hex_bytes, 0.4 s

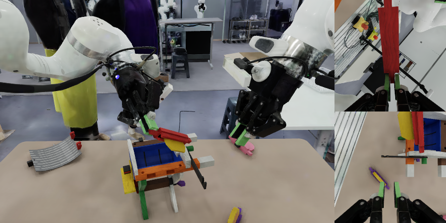R 152 288 461, -46 89 -2, -27 -12 95, 20. L -42 259 457, 37 41 -83, 67 -74 -6, 10. Camera 567, -1 44 90, 100 2 0

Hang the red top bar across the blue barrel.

7FF8087F27F9803802C6086477B78A98BA97643FFF
